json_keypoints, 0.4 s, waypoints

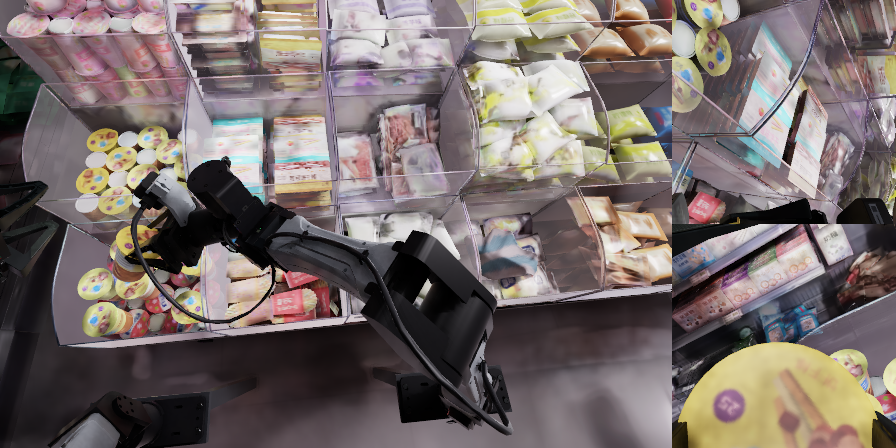R 274 237 228, -9 97 -23, 89 -3 -46, 66. L 295 335 314, 80 -40 -44, 26 -43 86, 81. Camera 83 -38 705, 39 -7 -92, -8 -100 4
{"right": {"points": [284.6, 120.9, 255.8, 235.7, 238.3, 248.0, 311.7, 236.0, 208.3]}, "left": {"points": [199.4, 383.1, 367.1, 308.4, 312.7, 357.4, 282.4, 356.3, 270.5]}}

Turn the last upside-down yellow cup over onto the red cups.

{"right": {"points": [243.8, 165.1, 265.9, 202.4, 276.9, 227.6, 270.9, 272.3, 207.2]}, "left": {"points": [189.1, 399.5, 393.7, 284.2, 321.1, 351.8, 266.9, 398.6, 289.4]}}
